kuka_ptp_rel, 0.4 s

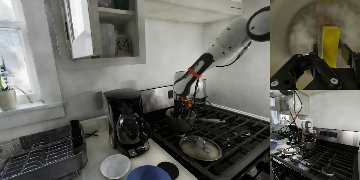R joints 1 29 0 -113 -1 142 9, 614 11 63, 0 0 -100, 13 99 0, 48. Camera 49 671 494, 84 -49 -22, -51 -86 -5

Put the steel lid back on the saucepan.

PTP_REL {A1 0.14, A2 -4.35, A3 -0.11, A4 0.30, A5 0.08, A6 -4.58, A7 -0.06}
GRIP(47.7)
